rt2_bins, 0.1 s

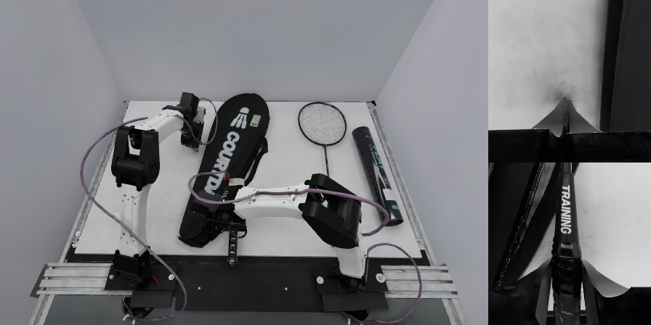R 159 37 32, 43 -2 -90, 1 -100 3, 26. L 488 199 20, 38 -8 -92, -16 -99 2, 0. Camera -163 -7 854, 57 1 -82, 1 -100 -1

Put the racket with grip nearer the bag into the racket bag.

0 130 128 128 128 128 128 255 128 128 128 128 128 128 255
